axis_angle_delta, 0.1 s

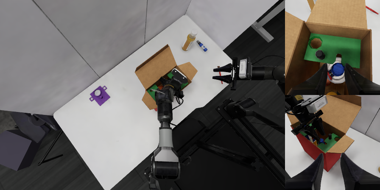R 244 -209 328, 65 58 -49, 67 -75 1, 29. L 333 -66 214, 11 -58 -81, -99 -17 -2, 29. Camera 280 197 948, 15 -13 -98, -62 -78 1

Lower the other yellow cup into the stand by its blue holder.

right position: 0.0 0.0 0.0; rotation: -0.28 -0.39 0.88 0.1; gripper: 2.8
left position: -0.4 0.0 -0.2; rotation: 0.11 0.07 -0.99 9.3; gripper: 2.7
